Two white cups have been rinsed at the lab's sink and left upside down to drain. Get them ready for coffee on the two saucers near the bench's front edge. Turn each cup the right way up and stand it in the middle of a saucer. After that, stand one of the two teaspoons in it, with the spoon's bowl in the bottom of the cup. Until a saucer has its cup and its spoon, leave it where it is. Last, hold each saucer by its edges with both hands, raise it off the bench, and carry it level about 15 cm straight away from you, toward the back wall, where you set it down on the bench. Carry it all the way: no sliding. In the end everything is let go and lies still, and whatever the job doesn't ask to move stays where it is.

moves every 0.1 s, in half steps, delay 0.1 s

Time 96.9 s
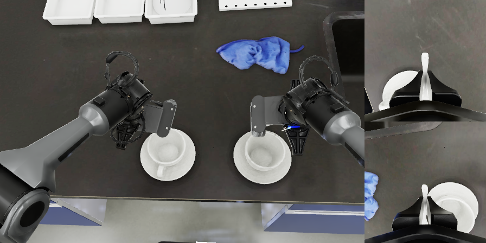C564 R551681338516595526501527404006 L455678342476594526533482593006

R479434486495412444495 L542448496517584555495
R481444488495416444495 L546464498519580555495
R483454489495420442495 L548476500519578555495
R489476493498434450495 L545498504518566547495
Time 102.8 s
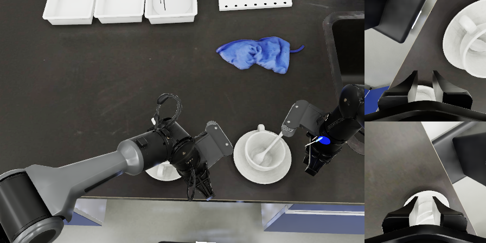C564 R560688318482598490443481420024 L496689310519598502448508585023

R470494531489584557500 L597488528465404447500
R476502548491586559500 L592490540466402449500
R481508560493586559500 L587492551466402451500
R483534566494580553500 L577512562468404455500
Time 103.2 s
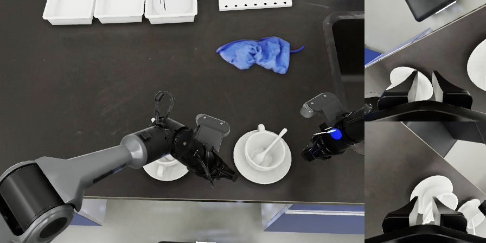C564 R559688322456590499422461451024 L506691312538593498418535546023

R485554565496574549500 L570530570470406458500
R484572552499556534500 L554550568479420470500
R485576537500542524500 L537562561486434479500
R486544525501528516500 L524538544495458486500
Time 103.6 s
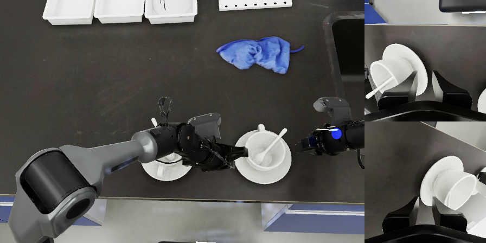C564 R559700329443581513418446480024 L514700319551586502414551502023

R488514519501518512500 L517508535501472488500
R487492515503512512500 L514486527505484490500
R487486513503508512500 L514480525507488491500
R485486511501508512500 L512480523507490491500
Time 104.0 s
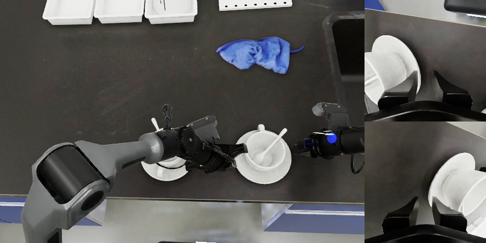C564 R559705331444581517417445485024 L515706321552586505415552491023

R485486511501508512500 L512480523507490491500
R487488509501508512500 L511482517505492494500
R488490505501504510500 L509484511504494496500
R492492501501502506500 L507488507
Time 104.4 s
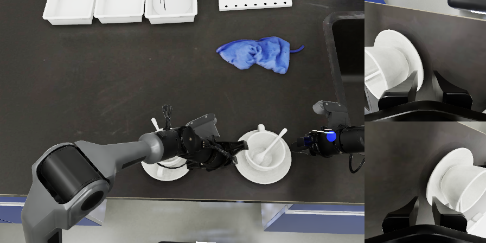C564 R558704332442579519419443487024 L516705323553584508416554489023

R496496498 L506488505
L504490504
L504490502
L504494502
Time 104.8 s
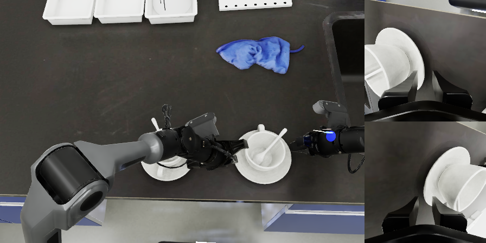C564 R557704332440578519420442488024 L516704323553584509417554489023

L504496502
hold
hold
hold
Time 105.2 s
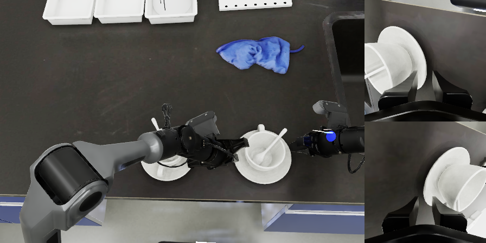C564 R557704332440578519420441488024 L516704324554584510417555488023

hold
R498502500 L502504498
R496506500 L504508500
R490512501 L508516499
R488518499 L510522501
R490518499 L508524501
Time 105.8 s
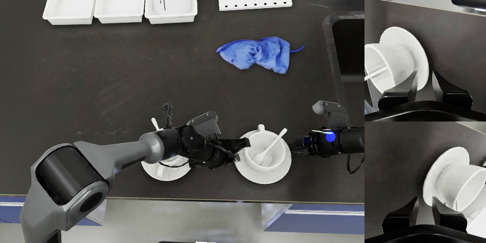C564 R556704332440577520420441488024 L518704324554583510417555489023

R490520499 L506524499
R490520501 L506522501
R490522499 L508524501
R492518499 L506522499
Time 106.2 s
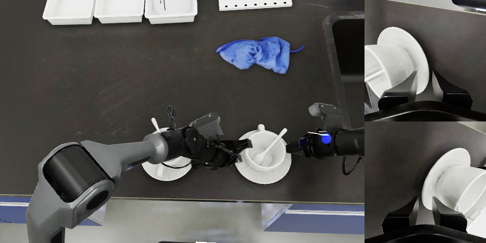C564 R555706332439577520420441488024 L519706324554583510417555488023

R492518499 L506522499
R492518499 L508522499
R494516499 L506518499
R496512498 L502514500
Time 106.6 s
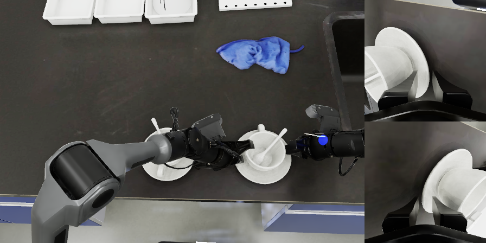C564 R553708331440577520420441488024 L520708324554583510417555488023

R498510498 L498512498
R498508498 L498510500
R498506498 L498510498
L498510498
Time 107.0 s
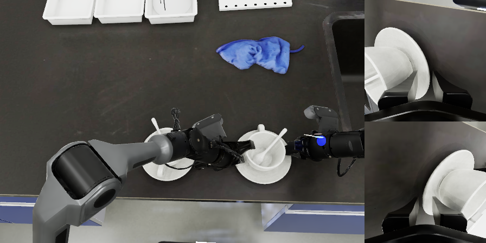C564 R553709331440578520420441488024 L521708324554583510417555488023

R500502500498500500483 L498508500498500500483
R500500500498500500483 L498506500500500500483
R500500500498500500492 L498502500500500500492
L498504498
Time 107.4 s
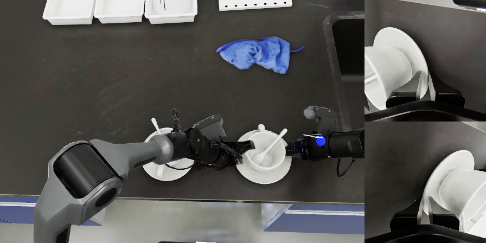C564 R553709331440578520420441489010 L521709324555583510418555488011

L498504498
L498504498
L498504498
L498502498
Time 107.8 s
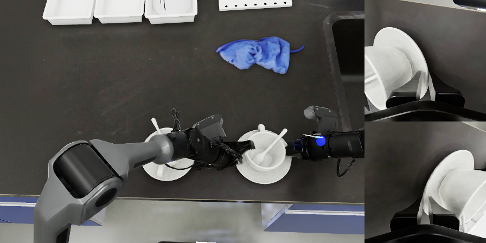C564 R553709331440578519420441489010 L521709324555583510418555488011

hold
hold
hold
hold
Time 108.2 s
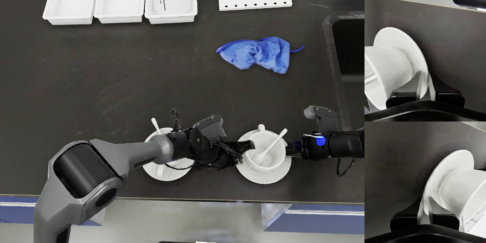C564 R553709331440578519420441490010 L521709324555583510418555488011

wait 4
R500490504504498500500 L502488502502500498490
R501482508 L506476505
R501470508 L505464508
R501460508504500502500 L507452509502500496490
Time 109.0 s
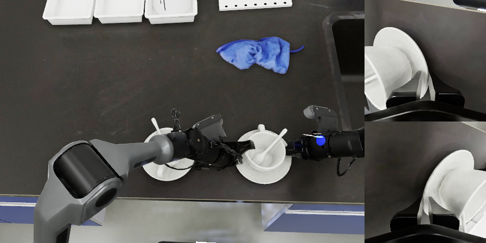C564 R553709331440578518420441489010 L521709324554583510418555487011

R502446518506500501500 L508438517503502494490
R503436532508502501500 L510428527503500494490
R505434554508502501500 L512426549503500492490
R506436568508504501500 L512428565503498494490
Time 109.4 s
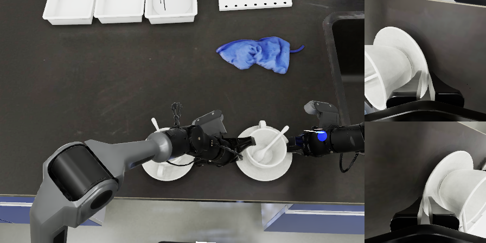C564 R553705333440578518420441488009 L521705326554584512417555489010

R505444582508504501500 L513438579503500494490
R506454590508504501500 L513448585501500494490
R504468568506504501500 L511462561
R504470570506504501500 L509464561
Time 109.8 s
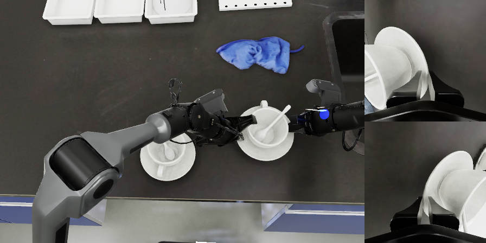C564 R554699346440578519420442487009 L522699339555583512418556490010

R503466580508504501500 L512460571501500494490
R504466570510504501500 L509460561503500494490
R503460578512504501500 L508456568503500494490
R503458586512504501500 L510452575503500494490
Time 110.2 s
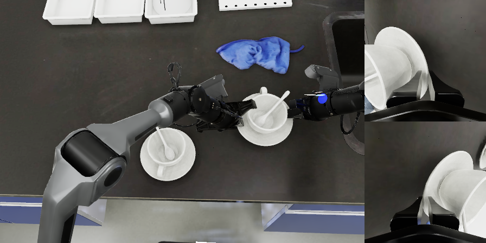C564 R555699354440578519420442487009 L522699348555583512418556490010

R504458570510504501500 L509454561503500494490
R504460568512506501500 L507456558503498494490
R502464570512506501500 L507462560503498494490
R502476568512504501500 L507472558505498494490
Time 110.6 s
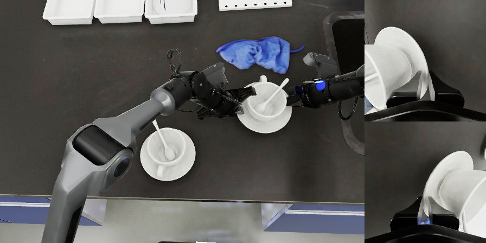C564 R556699363440578519420442487009 L523699357555583512418556490010

R501482560514506501500 L506480550505498492490
R502486546514506501500 L505484534505498492490
R501488536514506501500 L506484526505498492490
R501480534514506501500 L506478522505498492490
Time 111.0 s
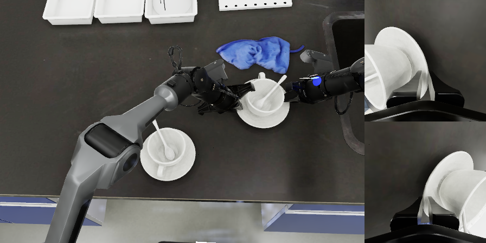C564 R556705368440578517420441487009 L523705361554583511417555489010

R501474536518506500500 L508472523507498491490
R501472532516506501500 L506472522507498491490
R501472530514506501500 L504474520505498494490
R500478526512506501500 L503480516503498494490
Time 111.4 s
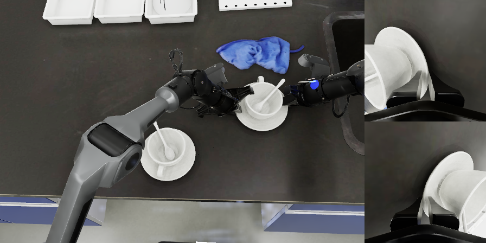C564 R555708368440578516420441488009 L523708361554584510417555489010

R500482524512506503500 L503484514503498494490
R502486522510506501500 L503490512502498496490
R500490518508506501500 L503494510
R499494516506506501500 L501498508500498498490
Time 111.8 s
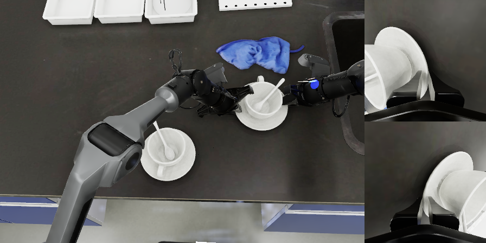C564 R555708368440578517420441487009 L523708362554583510417555489010

R501498514506506501500 L501504506
R501498514506508501500 L501504506
R501498514506508501500 L501504506
R501498514506508501500 L501504506
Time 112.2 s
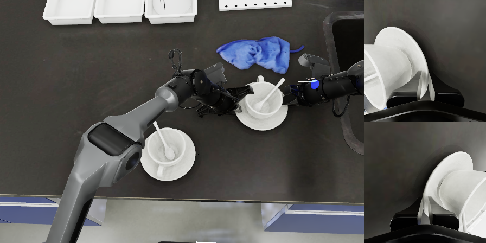C564 R555708368439578517421441487009 L523708362554583510417555489010

R501498514506508499500 L501504506
R501498514504508500500 L501504506
R501498514504508500500 L501504506
R503498514504508500500 L501504506
R503498514504508500500 L501504506
R503498514506508499500 L501504506
R503498514504508500513 L501502506500498498514
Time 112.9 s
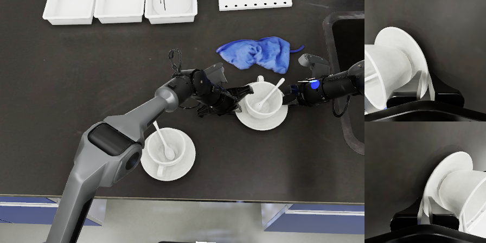C564 R555708368439577517421440487009 L523708362554583510417555489010

R503498514504508500513 L501502506500498498512
R503496514504510502509 L501500506500498498509
R503490516506510499500 L501492506
R509486515504510500500 L496488504
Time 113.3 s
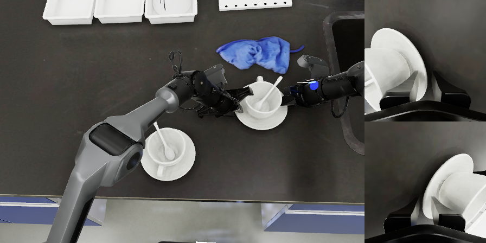C564 R555709368439577516421440486021 L523710362554584510417555490021

R515482515504510500500 L490482503
R527460516504510498500 L478462502
R542440519504510498500 L468442501
R550402516500514496500 L454410504498494500500
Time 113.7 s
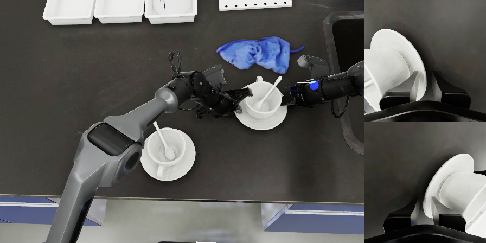C564 R556709368439578516421441486021 L522710361554584510417554490021

R551366514500516496500 L446380507500494500500
R510344501498522496500 L423358513504494500500
R467338491497526494500 L405352514506496499500
R412364477496528498500 L380372506506500501500
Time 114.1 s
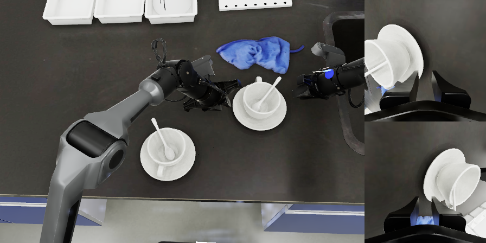C564 R562696368444581515417444492021 L512697362551585510415552491021

R370392463494528504500 L363392500506504503500
R351424450495526508500 L354414484506510503500
R351442448497528510500 L351428473504512502500
R354456440499528514500 L354444456506516497500
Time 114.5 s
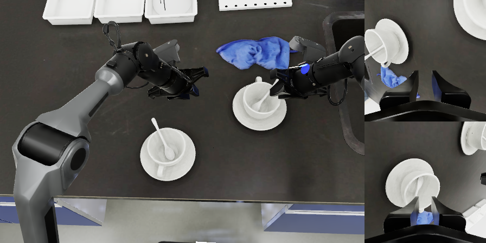C564 R541683359446583513416445502021 L489684361548587511413548496021

R358462438499530516500 L359454444504520496500
R366476429500530518500 L373474426505524490500
R371486423498530520500 L382488416507526483500
R383504418496528518500 L412516413510526477500
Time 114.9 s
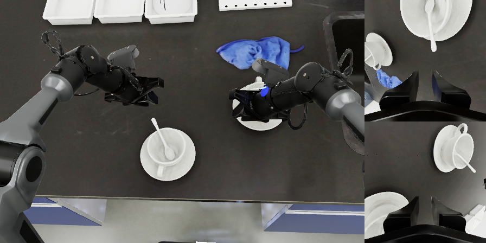C564 R517683344444582513419442511021 L464680353548587509413548509021

R391520417496528518500 L437536415514526471500
R408548432495526514500 L472568436514518471500
R421572446497524510500 L496592458514510471500
R448584476500520504500 L514596479508502479500
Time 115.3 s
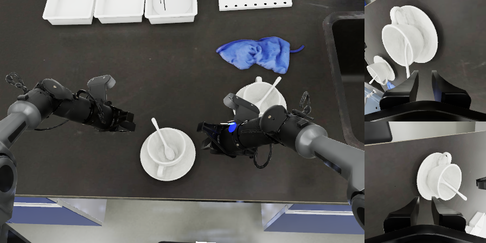C564 R497692325439578513425437521021 L452691340559580509421555529021

R469594495500518498500 L521598484501498484500
R491558509502514498500 L519560490497496486500
R501522514502512498500 L517524492495494486500
R503496514502508500500 L517498492493496487500
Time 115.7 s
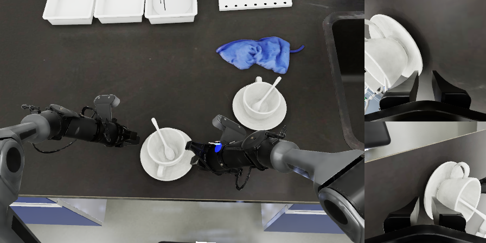C564 R493705323440579515425439525021 L452704339560579512422554532021

R503490512502508502500 L517492491491496487500
R501488512502506502500 L517492489489498487500
R503490510502506502500 L517492489489498487500
R503490508 L517492487489498487500
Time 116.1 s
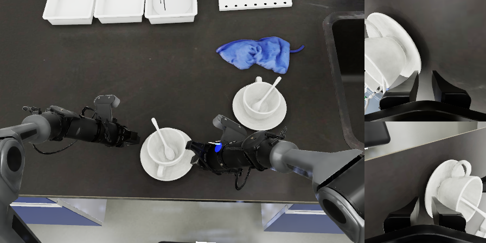C564 R494705324441579516425439525021 L453704339561578512423555531021

R501492508 L513492491491498491500
R501492506 L509494493496498494500
R500492504 L506498497
R500492502 L502498498
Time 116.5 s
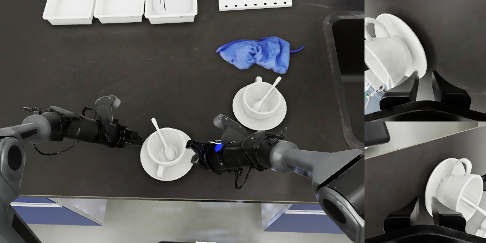C564 R494705324441579517425439526021 L454703338564576511424559528021

R500494502
hold
hold
hold
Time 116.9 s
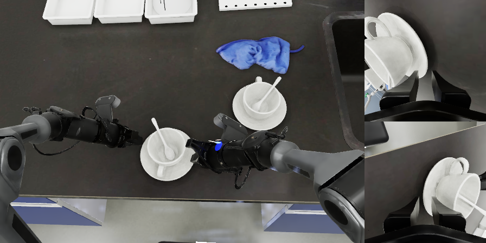C564 R494704324441579517426438526021 L455703337564576511425560528021

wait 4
R498502502 L502502500
R496506502 L504506500
R490512503 L510512497
R486518505 L514518497
R486518503 L512518499
R484518503 L510520499
